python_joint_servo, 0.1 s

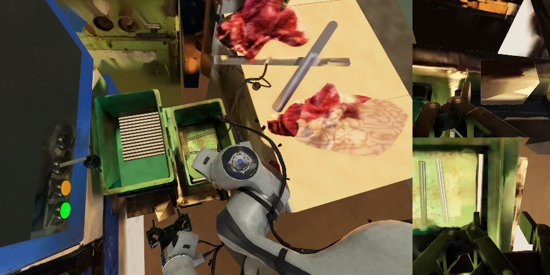R joints 0 -23 -47 -160 -26 141 -56, 269 -457 137, 0 0 -100, -51 86 0, 51. L joints -72 39 25 -132 22 210 -31, 399 -292 35, 40 -49 -78, 78 63 0, 88. Camera 347 -365 857, -1 -30 -95, -96 -28 10
right.servo_j([0.001, -0.394, -0.815, -2.793, -0.454, 2.464, -0.971])
right.gripper.move(0.051)
left.servo_j([-1.250, 0.683, 0.438, -2.305, 0.383, 3.668, -0.539])
left.gripper.move(0.088)

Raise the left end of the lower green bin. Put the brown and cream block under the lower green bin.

right.servo_j([0.023, -0.344, -0.833, -2.795, -0.436, 2.507, -0.970])
right.gripper.move(0.011)
left.servo_j([-1.211, 0.742, 0.399, -2.235, 0.367, 3.662, -0.530])
